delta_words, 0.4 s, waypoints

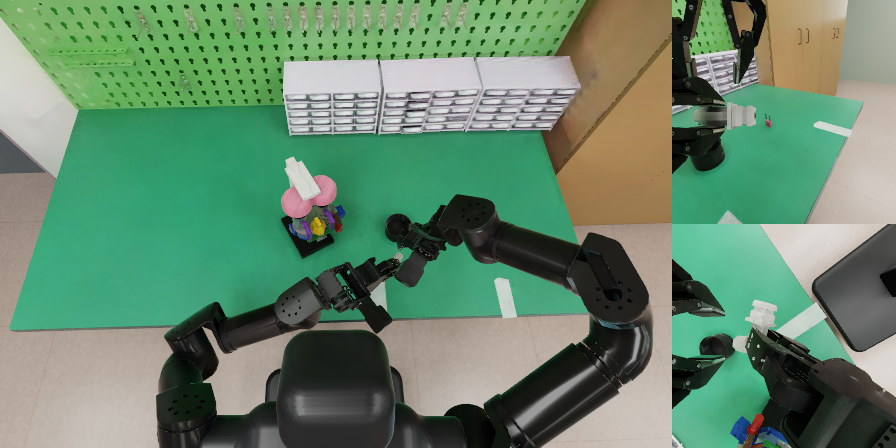R 190 984 417, -14 97 18, -82 -22 52, 42. L 151 1018 383, 74 50 45, -42 87 -26, 21. Camera 1248, 0 89 45, 100 0 0

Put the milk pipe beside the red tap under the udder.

R left 12 down 8 away 2 tipnear 3 cw 6 open 1 L tipaway 0 close 13
